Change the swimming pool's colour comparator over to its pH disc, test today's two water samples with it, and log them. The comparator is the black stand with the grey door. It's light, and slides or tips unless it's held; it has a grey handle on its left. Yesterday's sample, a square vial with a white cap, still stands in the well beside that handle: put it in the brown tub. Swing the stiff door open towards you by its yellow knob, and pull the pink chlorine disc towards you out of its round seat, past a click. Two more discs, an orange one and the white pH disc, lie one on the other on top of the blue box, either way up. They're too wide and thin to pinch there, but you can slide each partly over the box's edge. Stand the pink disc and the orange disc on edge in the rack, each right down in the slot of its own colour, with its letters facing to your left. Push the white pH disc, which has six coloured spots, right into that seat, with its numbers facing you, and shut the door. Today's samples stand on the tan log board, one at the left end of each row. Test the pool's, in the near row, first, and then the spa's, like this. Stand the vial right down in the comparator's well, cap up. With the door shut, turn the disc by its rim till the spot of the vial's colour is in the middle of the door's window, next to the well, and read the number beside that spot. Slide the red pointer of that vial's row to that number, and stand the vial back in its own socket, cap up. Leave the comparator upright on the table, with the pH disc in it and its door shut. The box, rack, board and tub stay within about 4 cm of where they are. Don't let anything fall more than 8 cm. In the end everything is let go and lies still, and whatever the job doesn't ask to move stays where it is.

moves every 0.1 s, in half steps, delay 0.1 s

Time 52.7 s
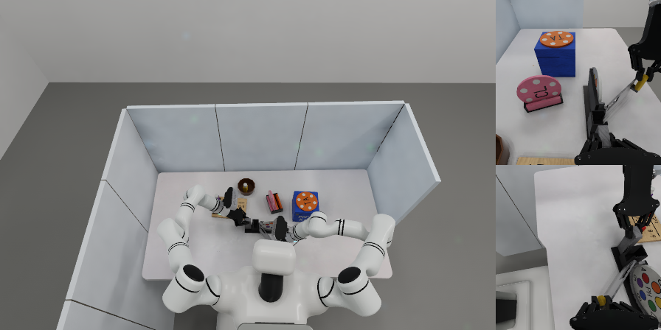C555 R524819363456590507518500598015e609732340 L496823392566575498496501400016e432745344

R550500563502490498490 L495500495
R534500546 L497500492
R523500540500498500490 L499500490
R517500542500492500490 L499500490
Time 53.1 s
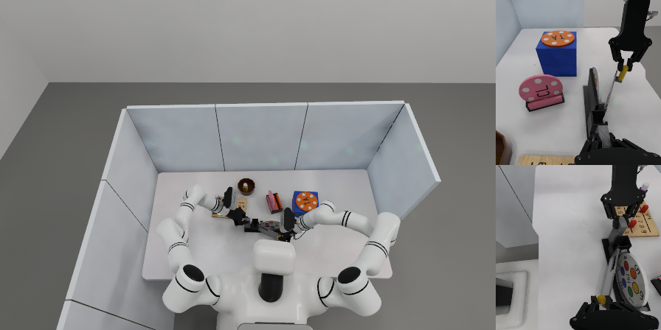C555 R532820371456590504510500599015e611729340 L495823392566575499497501400016e432745344

R517500544500496500490 L499500490
R507498525 L499500490
R502498520500498500490 L499500490
R501498522 L499500492
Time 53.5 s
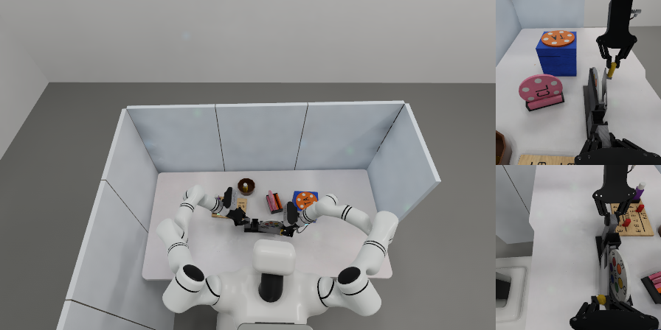C555 R535820377456590502506501600014e609729342 L495823392566575499497501400016e432745344

R501498524502496500490 L499500492
R498498520 L499500492
R498498516 L501500492
R498498516500498502490e490512503 L501500492
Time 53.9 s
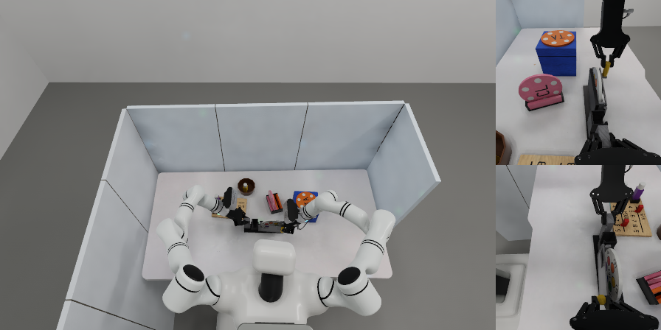C555 R536820381457590501504500600014e607729343 L495823392566575499497501400016e432745344

R498498516e488512503 L501500492
R498498514500498502490 L499500494
R498498516 L501500494
R498498514 L501500494
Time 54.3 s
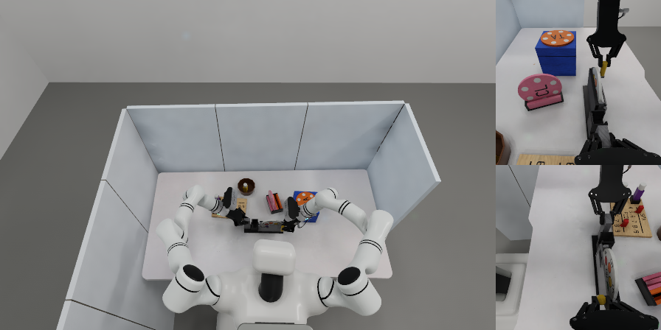C555 R536820382456590499501501600014e606731343 L495823392566575498497501400016e431745344

R497500512 L501500494
R497500510 L501500494
R497498510 L501500494
R497498510 L501500494
R497498510 L501500494
R497500510 L501500494
R497500510 L501500494
R497498510502500500514 L501500494
R497498510502500500513 L501500494
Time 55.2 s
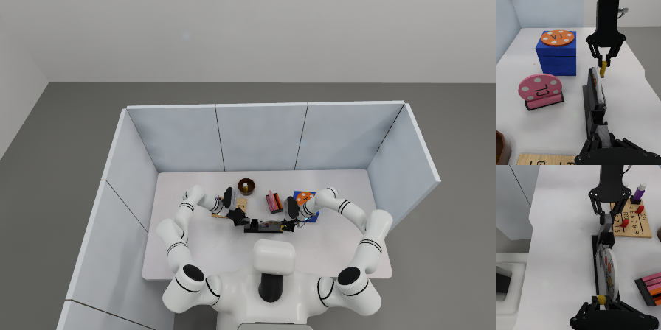C555 R536820382456590499501501600014e605731344 L495823392566575499497501400016e431745344

R497498510504502500510 L501500494
R499500506 L501500494
R497498506 L502500496
R499498506 L502500496
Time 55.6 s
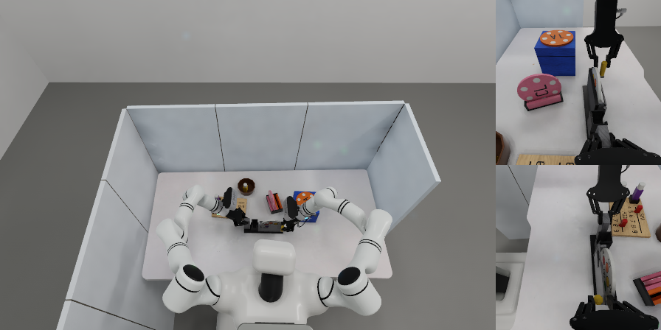C555 R536820383457590500501501600025e605731344 L495823392566576498496501400016e431745344

R499498506 L502500496
R495494495
R494492483
R499450490
R507412505
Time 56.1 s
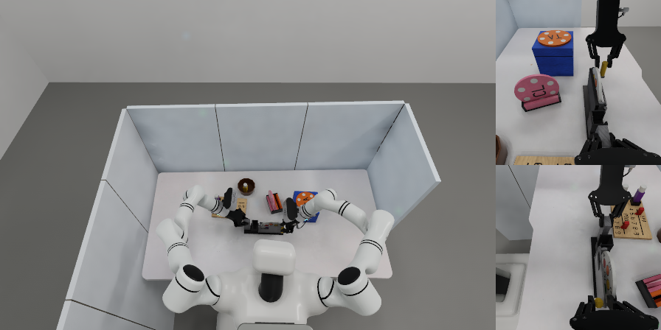C555 R535818381457590500502500600025e606729343 L495823391566575497495500400016e431745344

R521430540502502502500 L498500504
R535470558500504500500 L498500504
R542490562500508498500 L498500504
R527490557500520500500
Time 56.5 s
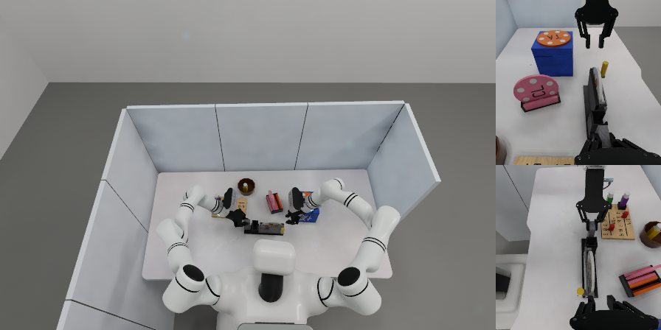C555 R541808389457590502504500600025e608724344 L495823390566575497495500400016e431745344

R528496553500532500500e500506498
R526498545500536500500e507508493
R522502536500536498500
R520502532500536498500
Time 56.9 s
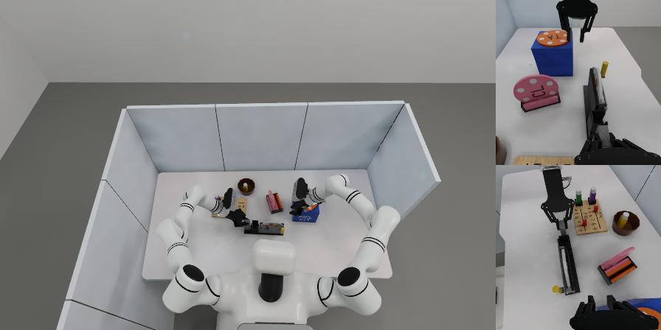C555 R546807399459591511527501596025e608724345 L495823390566575497495500400016e431745344

R522500534502536498500
R524500533502536498500
R522498534502534498500
R522500534500534498500
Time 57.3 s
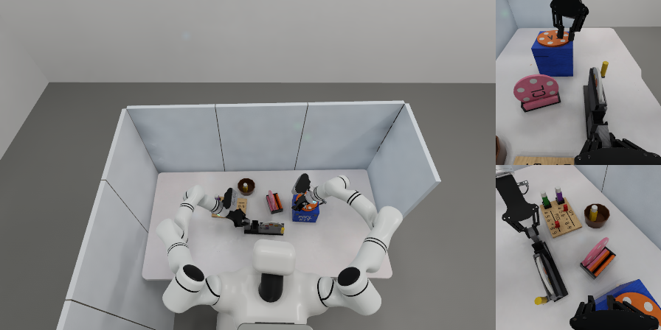C555 R551807405465591521552500585025e609723344 L495823391566575497495500400016e431745344

R520500534500536498500
R518498536502536500500
R518496534502534498500
R518496534500534498500
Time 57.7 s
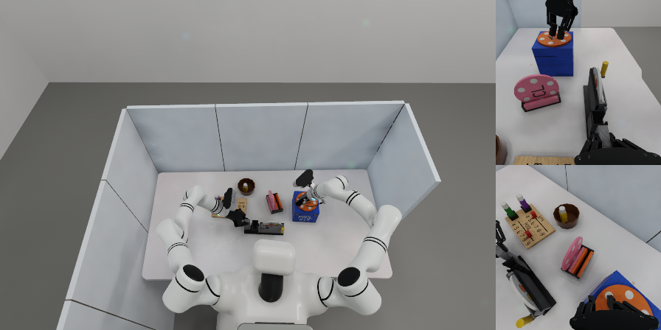C555 R555808412472592529573501568025e608722345 L495823391566575497495500400016e431745344

R516496534500534498500e483508510
R518500532500534498500e481512510
R516502530500534500500
R516502530500536500500
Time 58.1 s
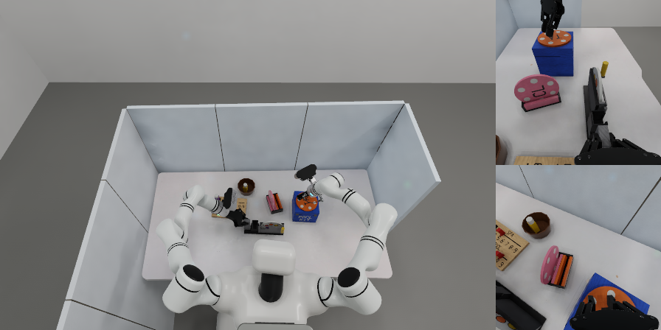C555 R560807418482592535589500546025e605722347 L495823391566575497495500400016e431745344

R516500530498536498500
R513500529498530498500
R509498525500526500500
R508500519500522500500
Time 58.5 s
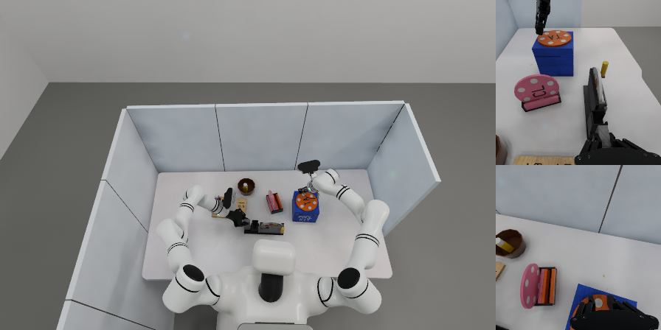C555 R564808424491592537598500522025e600722349 L495823391566575497495500400016e431745344

R503500510500510498500
R501500508500508500500
R503500510498512500500
R505500511498512500500
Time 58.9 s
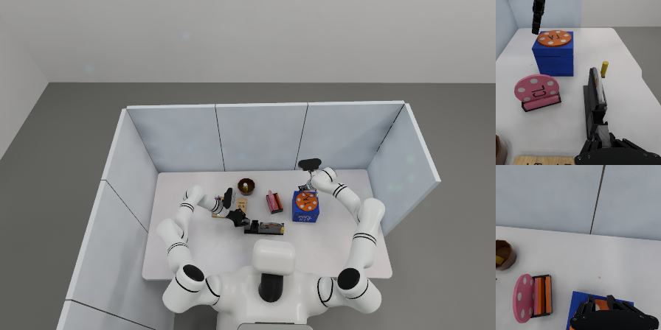C555 R566808427495593538599500512025e597722351 L495823391566575497495500400016e431745344

R499498510500510500500
R499500508500510500500
R501500510500510500500
R501500506500508500500
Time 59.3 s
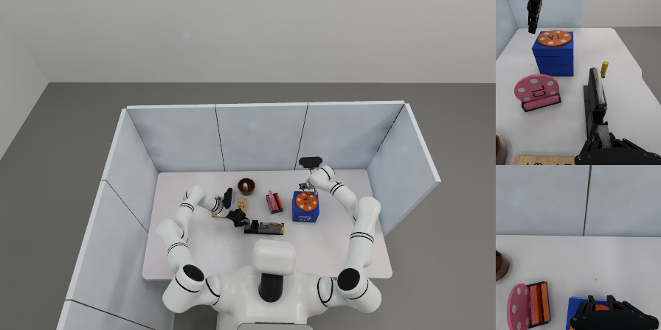C555 R567808429499593538600500503025e594722352 L495823391566575497495500400016e431745344

hold
hold
hold
hold
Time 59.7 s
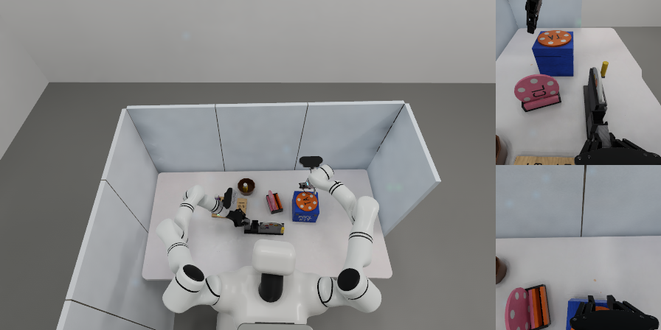C555 R567808429500593538600500501025e593722353 L495823391566575497495500400016e431745344

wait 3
R500516500
R500534500
R500532498
R502520496
R501506490
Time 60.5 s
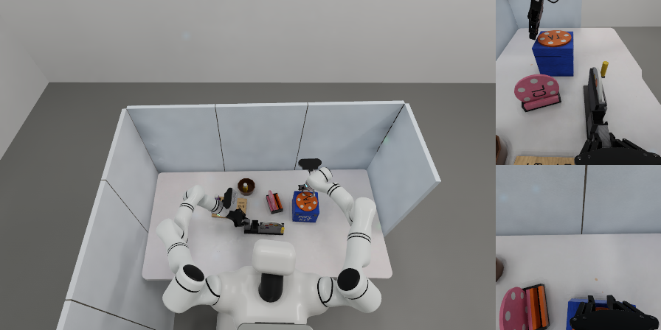C555 R567812429500593538600500501025e592724352 L495823391566575497495500400016e431745344

R502504482
R505500471
R508500465
R510502463
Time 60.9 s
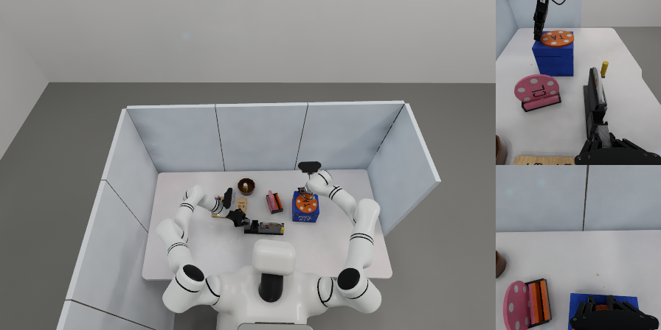C555 R566813425499593538600501501025e595724351 L495823391566575497495500400016e431745344

R510502465
R509500473
R508500483
R507480487511500505500
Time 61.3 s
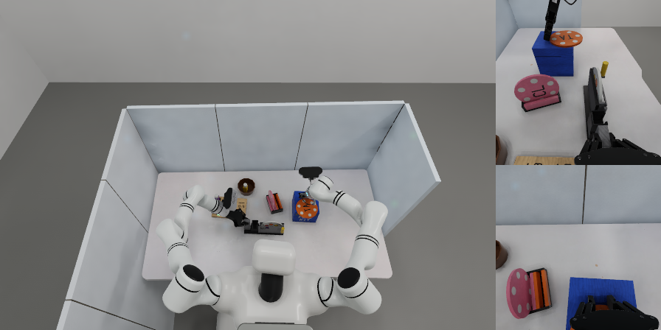C555 R566813419499593538600500501025e602724348 L495823391566575497495500400016e431745344

R504460485521498510500
R510464485528498517500e581516436
R512478482529498521500e581534420
R515494474525498523500
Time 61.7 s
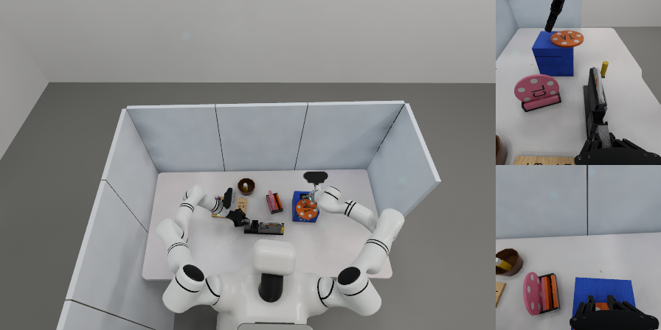C555 R565806416490585552599510504025e613725339 L495823391566575497495500400016e431745344

R511492475523496527500
R511490475522498532500
R513492472518500532500
R511494471514502533500
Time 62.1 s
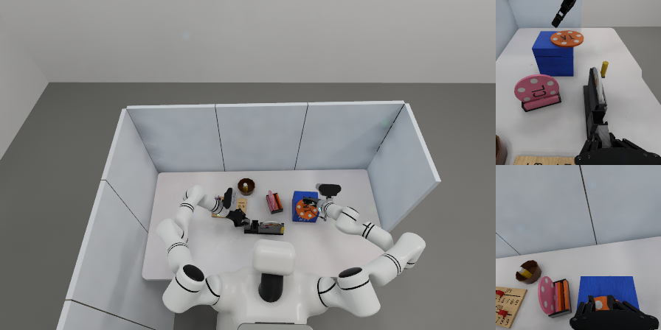C555 R565804412472571564595529510025e625732321 L495823391566575497495500400016e431745344

R509492473514504535500
R509496473510508535500e511524424
R513500472506512536500
R509500473504518538500
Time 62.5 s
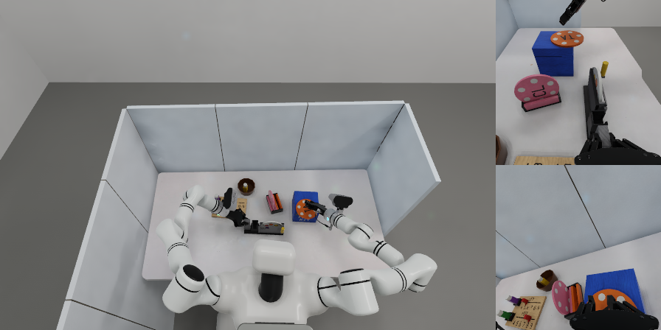C555 R566802407458556571586550511025e629736306 L495823391566575497495500400016e431745344

R511502473504520534500
R511506473504522532500
R511506473504522532500
R509506473502522534500
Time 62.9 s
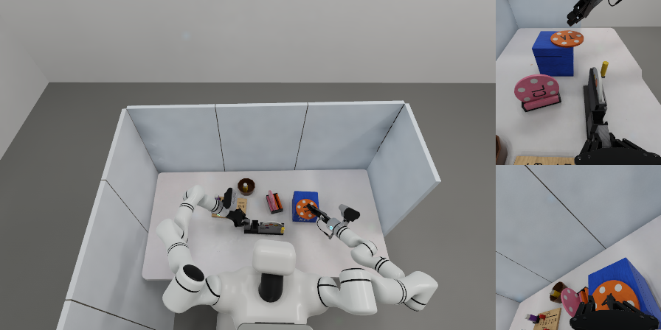C555 R567802402456543579572569502025e627742294 L495823391566575497495500400016e431745344

R509506473502522534500
R511504473504522532500
R511506473504520534500
R511506473504518534500
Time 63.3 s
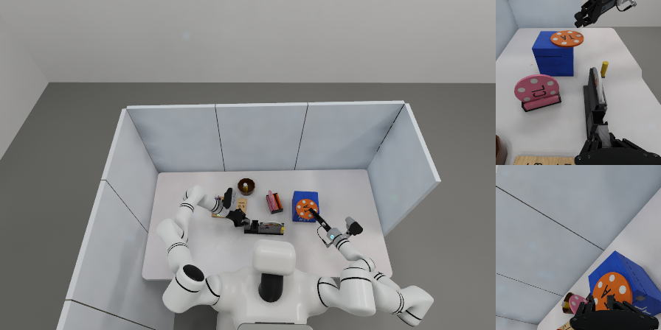C555 R569803396460531586553584495025e623747285 L495823391566575497495500400016e431745344

R511502475506518534500
R509504477506518534500
R507510477506518534500
R506518483510516533500
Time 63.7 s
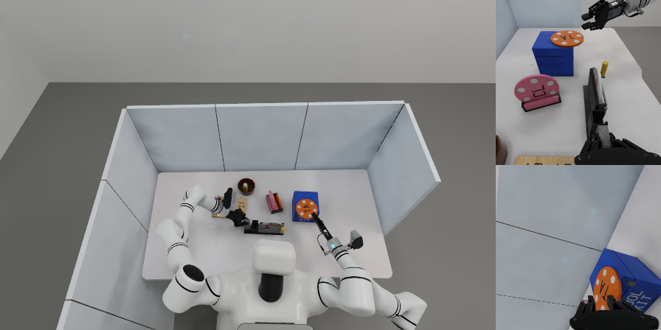C555 R571805391465519592530595492025e619751282 L495823391566575497495500400016e431745344

R503524490510514531500
R498514496506508519500
R494506503508504513500
R498512502507504511500
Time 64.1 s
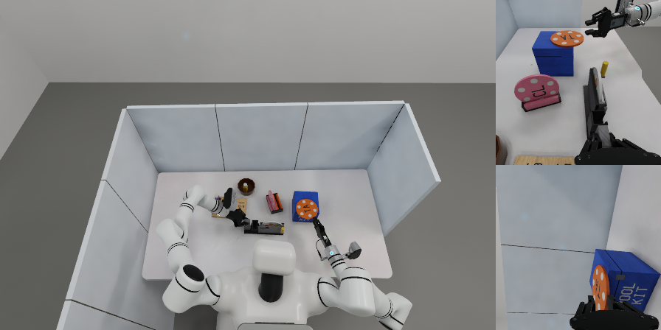C555 R572809389470508595512599495025e612758283 L495823391566575497495500400016e431745344

R496512502505502509500
R494508503505502509500
R498508502505502507500
R496508502503502508500
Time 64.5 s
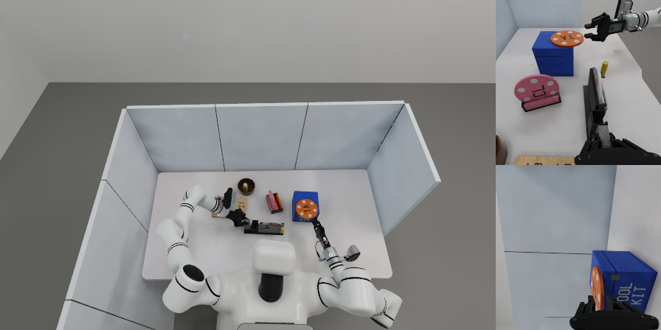C555 R572812389471503596505600498025e607762286 L495823391566575497495500400016e431745344

R498506502503502506500
R496506502503502506500
R496504502
hold
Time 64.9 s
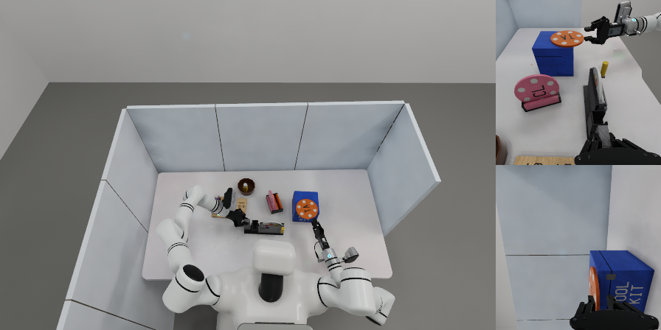C555 R572814389473501596501600499025e604765288 L495823391566575497495500400016e431745344

hold
hold
hold
R493498511
R488498518502500502500
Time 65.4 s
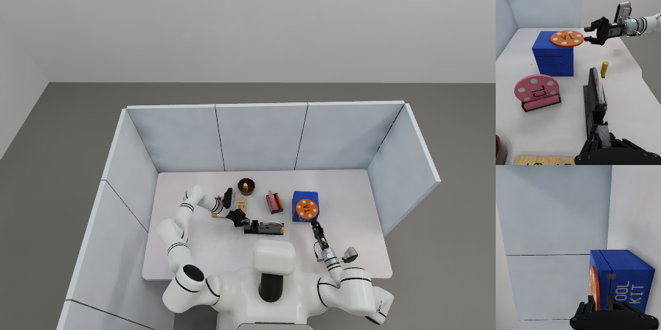C555 R571814390473501596500600500025e603765289 L495823391566575497495500400016e431745344

R486498522
R492498517
R496498515
R500500514
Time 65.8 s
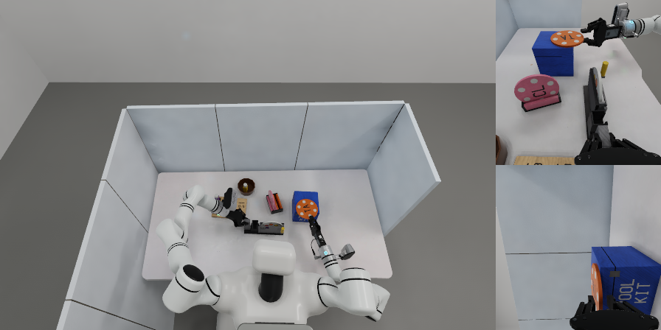C555 R568813393472499596499600501025e601766291 L495823391566575497495500400016e431745344

R499500512
R499500512
R499500512
R499500512
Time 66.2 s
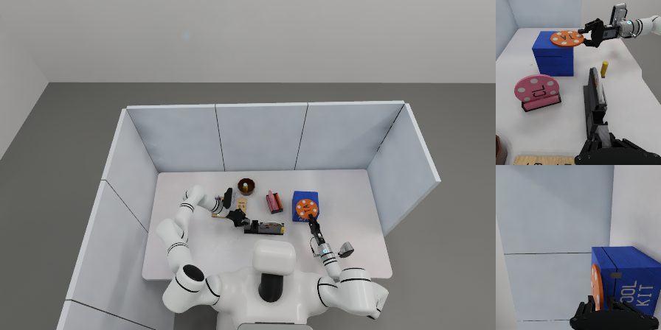C555 R568813395472499596500600501025e601767293 L495823391566575497495500400016e431745344

R501500510
R503500506
hold
hold
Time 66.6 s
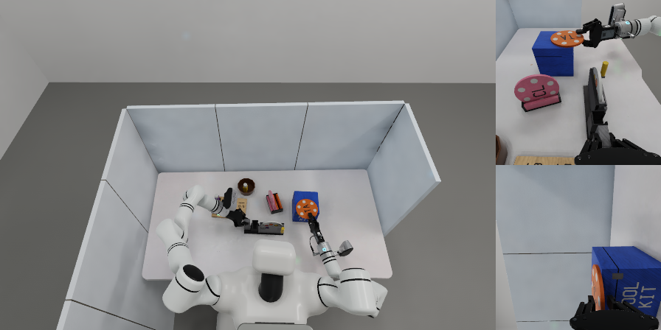C555 R567813397472499596500600501025e600767294 L495823391566575497495500400016e431745344

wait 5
R500500500500500500475
R500500500500500500475
R500500500500500500486
R500500500500500500495
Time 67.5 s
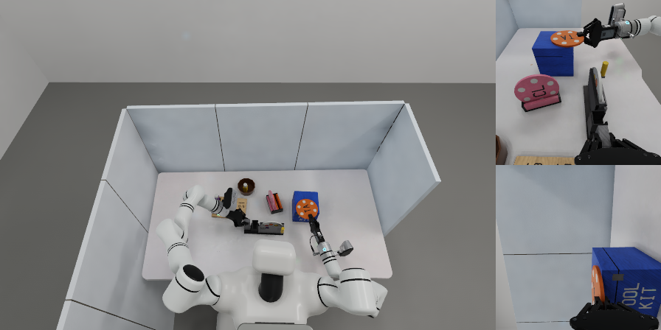C555 R568813397473499596500600501006e601766293 L495823391566575497495500400016e431745344

R500500500500500500495
R500500500500500500495
R498468502497498494495
R496438502495494491495
R502446502490488483495
R505474505483482474495
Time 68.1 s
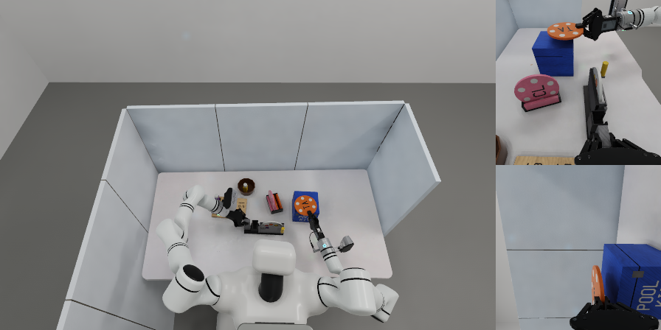C555 R565805398469503595504600499006e608762290 L495823391566575497495500400016e431745344

R497480508482478470495
R497478508486478469495
R493478509489478471495
R493478511489476471495
